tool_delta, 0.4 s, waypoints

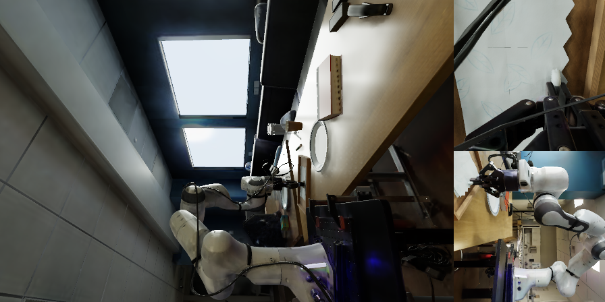R 1406 374 150, 0 100 1, -99 -1 11, 8. Camera 408, 100 -4 -3, 4 100 0

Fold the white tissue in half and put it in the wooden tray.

R502505499500501500492
